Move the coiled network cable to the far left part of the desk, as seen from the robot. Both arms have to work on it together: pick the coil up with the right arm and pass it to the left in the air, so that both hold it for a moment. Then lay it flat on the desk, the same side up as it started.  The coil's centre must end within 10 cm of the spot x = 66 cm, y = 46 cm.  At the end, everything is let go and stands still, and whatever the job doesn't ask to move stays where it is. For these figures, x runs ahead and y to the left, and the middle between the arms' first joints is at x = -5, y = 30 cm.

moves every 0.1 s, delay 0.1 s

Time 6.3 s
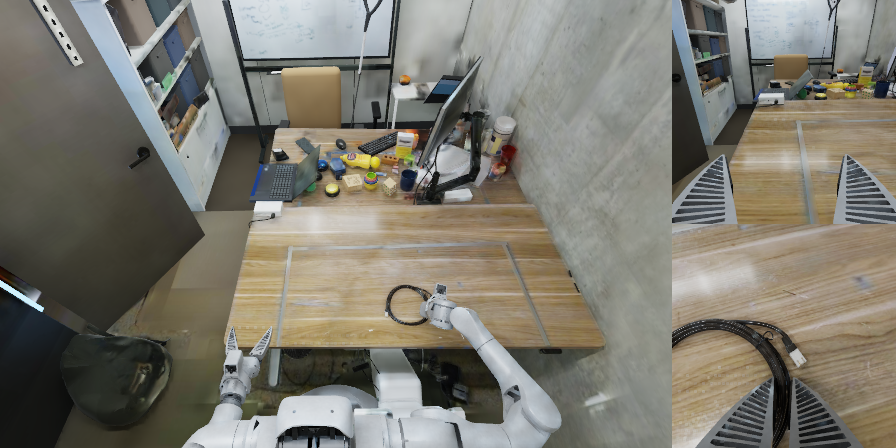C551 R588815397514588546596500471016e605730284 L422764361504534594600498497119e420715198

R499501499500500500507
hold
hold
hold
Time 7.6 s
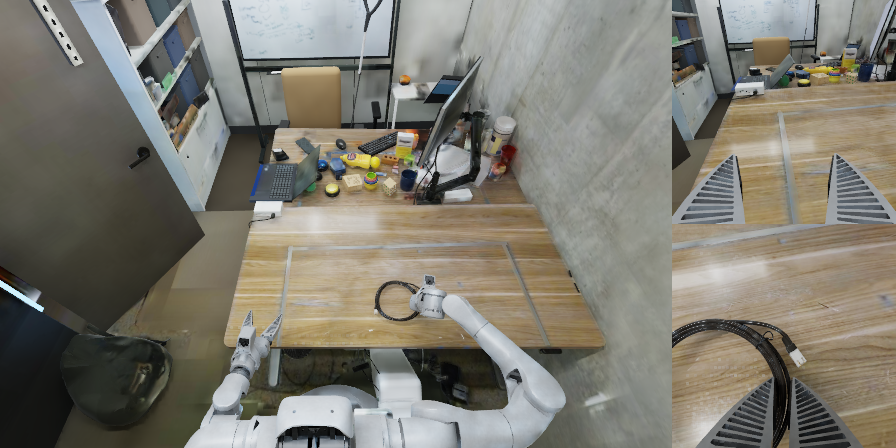C551 R573804399509590543598499482015e608720295 L433769379515544589599499483099e410743221

R481473528505495501490 L511500522498505502490
R472486521502493500490 L515505524495507502490
R465490519501491500490 L518504530495508501500
R478481523504494500490 L511500522498505501500
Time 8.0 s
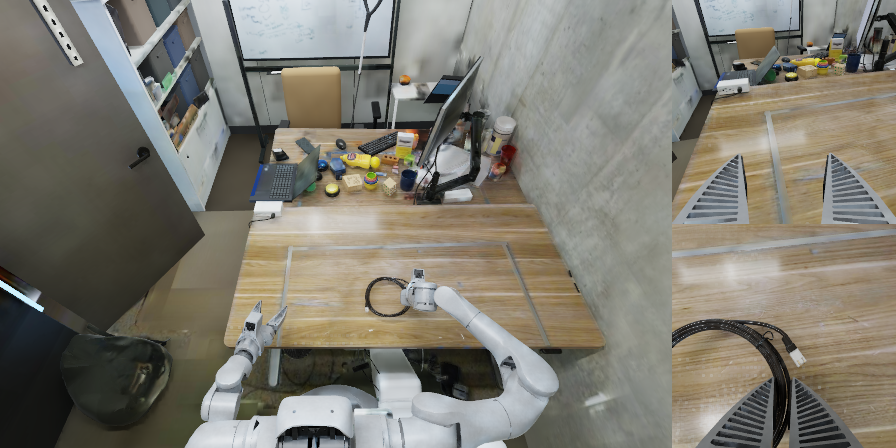C551 R564800405505589545599500489015e607719301 L437771386520548585597500477088e405752237

R478488519503494500490 L512500521497506501491
R471496515500492500490 L516504524495508501491
R464494519500490500490 L517504530495508502495
R476491517502493500490 L511500521497505501500
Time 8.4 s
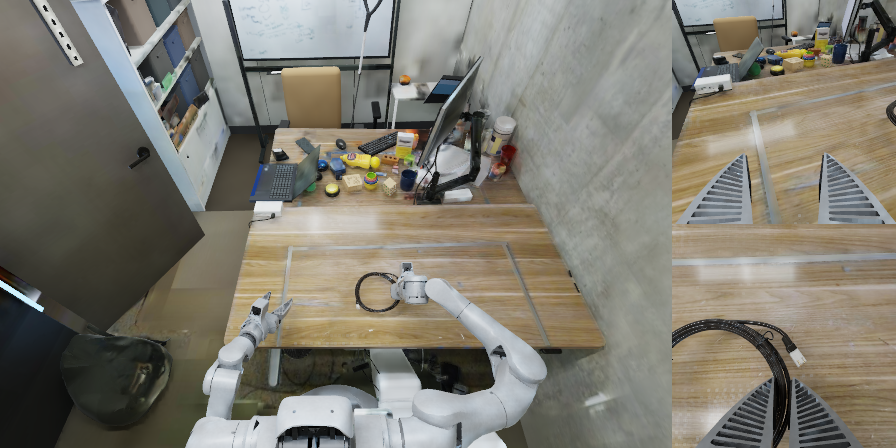C551 R552797412500589546600500501015e602720310 L443773397528554579594500467079e398757258

R476493515502493501490 L510500521497505501491e471488537
R471496516501491500490e489496521 L512504525495506502491e454474549
R463496518500490500490e485494527 L509506532494507504495e452466562
R476488519502494501490 L502503527496505504500e464471549
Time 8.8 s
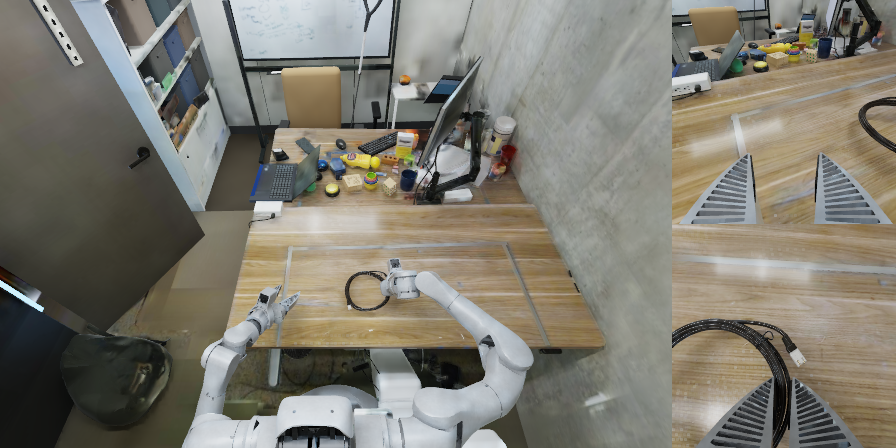C551 R544798415495589546599500510015e598721316 L450774402534558574592497460069e391754272

R476488519502494501490 L501500529497505504490e478476546
R471495516501491500490 L509501530497506503490
R462494518501490500490 L512500533496506502495
R474494512501494500490e488492517 L508499522497504501500
